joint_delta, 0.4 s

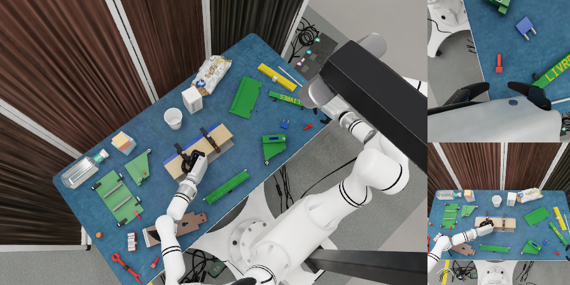R joints 27 -63 -27 -115 -51 88 -14, 248 -443 99, 4 18 -98, 98 -20 1, 27, tips -10 75 129, -8 125 135, -15 88 81, -33 87 76, -52 92 73. L joints -24 -114 -67 -65 -129 38 3, 460 83 76, 86 7 -51, -1 -99 -15, 15, tips -7 79 136, -5 119 142, 6 89 89, 23 90 84, 42 97 82. Camera 139 207 1201, 26 -21 -94, -64 -77 0

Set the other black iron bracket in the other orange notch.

R500500500500500500500506t500500500i500500500 L494489487526490526525485t500500500
